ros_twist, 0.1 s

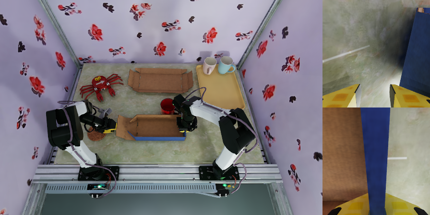R 219 -140 42, -8 1 -100, 0 -100 -1, 8. L 230 252 33, -4 -69 -72, 3 -72 69, 30. Camera -174 2 949, 51 -1 -86, -1 -100 1

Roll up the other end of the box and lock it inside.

right_twist: {linear: {x: -0.006, y: 0.000, z: 0.000}, angular: {x: 0.00, y: 0.00, z: 0.00}}
right_gripper: {position: 0.000}
left_twist: {linear: {x: 0.005, y: -0.080, z: 0.056}, angular: {x: -0.02, y: -0.01, z: -0.02}}
left_gripper: {position: 0.040}
